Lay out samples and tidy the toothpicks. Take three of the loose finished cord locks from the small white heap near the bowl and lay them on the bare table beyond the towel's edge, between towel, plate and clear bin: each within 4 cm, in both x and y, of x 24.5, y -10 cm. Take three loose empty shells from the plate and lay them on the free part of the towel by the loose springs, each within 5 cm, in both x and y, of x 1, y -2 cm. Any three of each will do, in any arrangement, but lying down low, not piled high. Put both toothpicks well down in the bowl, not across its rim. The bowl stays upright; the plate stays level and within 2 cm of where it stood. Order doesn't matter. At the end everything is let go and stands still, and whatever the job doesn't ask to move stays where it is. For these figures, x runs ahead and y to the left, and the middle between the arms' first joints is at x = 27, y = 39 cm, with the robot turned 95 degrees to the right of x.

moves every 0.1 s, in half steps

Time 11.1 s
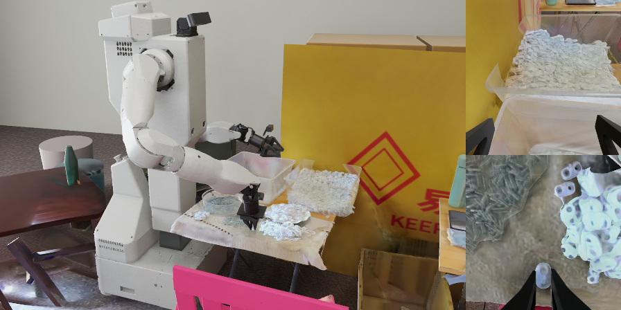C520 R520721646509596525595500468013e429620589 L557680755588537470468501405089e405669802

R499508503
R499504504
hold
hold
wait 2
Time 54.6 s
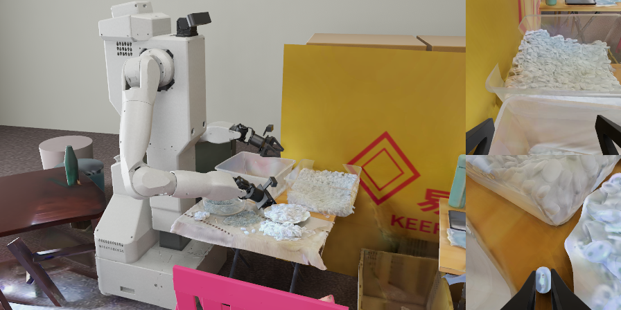C520 R546721704573555541531528409013e415665629 L557680755588537470468501405089e405669802

R499502504
hold
hold
hold
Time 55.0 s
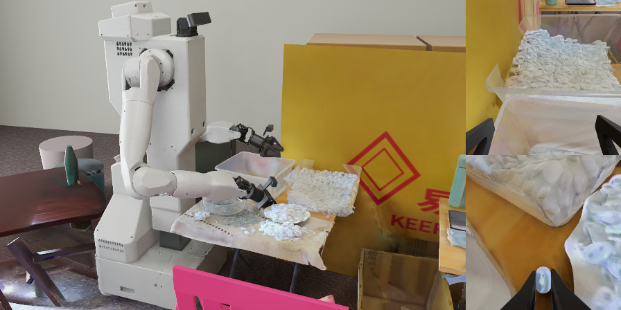C520 R546721704573554541531528409013e415665629 L557680755588537470468501405089e405669802

hold
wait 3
R500498500499500498514
R500494500499500498506
R490478491498500501500
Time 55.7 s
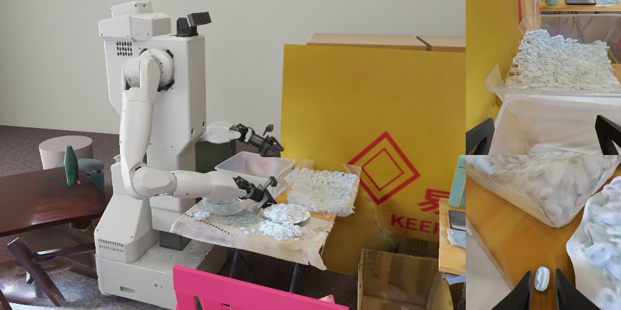C520 R546720705573554541531527409020e414664628 L557680755588537470468501405089e405669802

R478464480497502503500
R454452459493506511500
R433450443492510518500
R429462443490508519500
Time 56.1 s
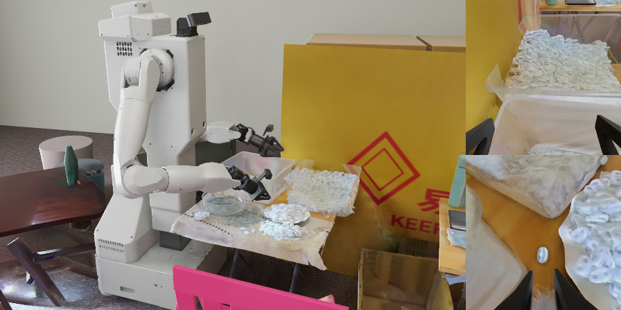C520 R537711698571561536525526407019e408660622 L557680755588537470468501405089e405669802

R431478448488506519500
R437488455488506519500e453482481
R437488461490506519500e452484485
R433490462488508519500
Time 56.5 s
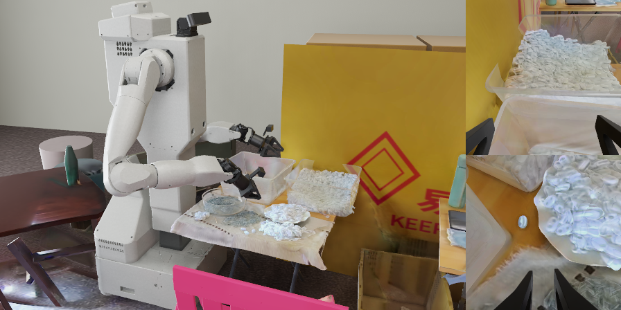C520 R526707688564572526517520404019e399656617 L557680755588537470468501405089e405669802

R433492462488506519500
R429496468487504517500
R429494468487504517500
R430494472489502517500
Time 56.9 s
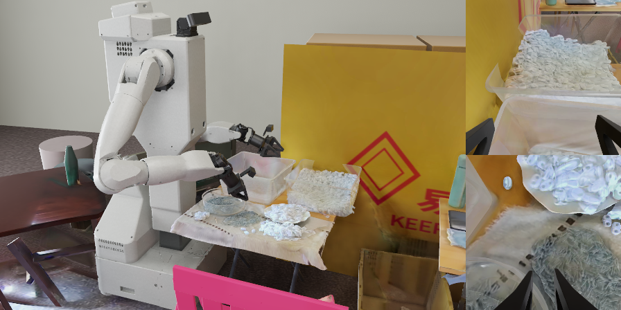C520 R512706683555582518512513402019e392652614 L557680755588537470468501405089e405669802

R427498479489502517500e471464468
R423500481488502515500e473462467
R426498484490500514500
R428498488492502513500
